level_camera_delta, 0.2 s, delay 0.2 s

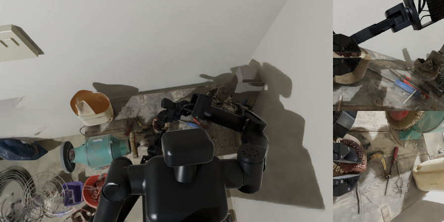R -49 1279 390, -65 76 -3, 8 11 99, 25. L -28 1279 308, 31 30 90, 33 86 -40, 10. Camera 1377, 0 95 33, 100 0 0

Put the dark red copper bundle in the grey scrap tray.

R500501499500500500475 L499502499500500500501
